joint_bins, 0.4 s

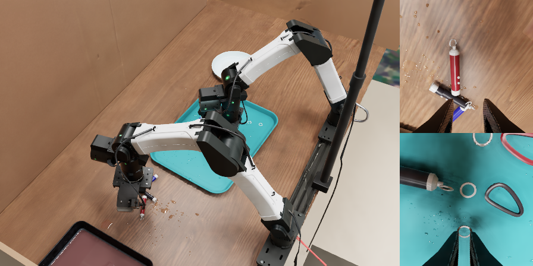R joints 37 119 81 -53 0 28, 302 -25 24, -1 -2 -100, 17 -99 2, 12. L joints 14 124 102 -66 0 -103, 416 350 77, 4 1 -100, 89 45 4, 28. Camera -74 849 1120, 32 -57 -76, -87 -49 0

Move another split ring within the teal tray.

128 127 128 129 129 128 69 128 128 129 127 128 128 75
